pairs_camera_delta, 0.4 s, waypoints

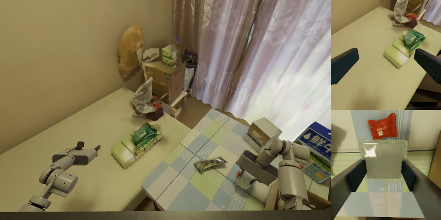R 422 367 832, -4 72 69, 72 50 -48, 50. L -421 206 872, -1 -8 100, 100 3 2, 94. Base. Camera 948, 0 -71 -71

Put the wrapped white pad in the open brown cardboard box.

R: position x=+104 y=-43 z=-91 rotation rx=+2.0 ry=-2.2 rz=-1.1 grip=-41 | L: position x=+0 y=+0 z=+0 | base forward=+0 left=+0 turn_left=+0.0
